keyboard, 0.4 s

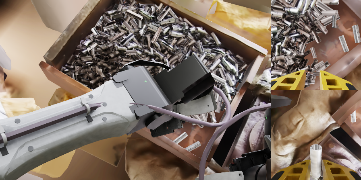R 199 575 38, -2 100 4, -20 -4 98, 14. L 70 602 198, 24 93 26, 24 21 -95, 17. Camera 702, 0 93 37, 100 0 0

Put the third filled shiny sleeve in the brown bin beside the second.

R> w1 x14 L> d30 f43 s5 k4 q1 j3 x1
